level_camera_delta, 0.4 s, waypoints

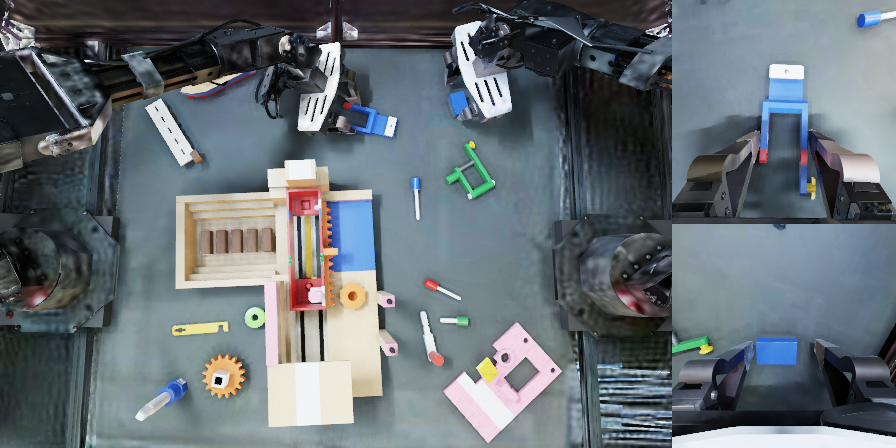R 218 662 307, -1 100 1, -27 -1 96, 60. L 31 685 280, 49 87 -11, -21 -1 -98, 45. Camera 699, 0 99 12, 100 0 0

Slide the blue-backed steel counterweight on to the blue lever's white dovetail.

R504515494498500498501 L500500500500500500455
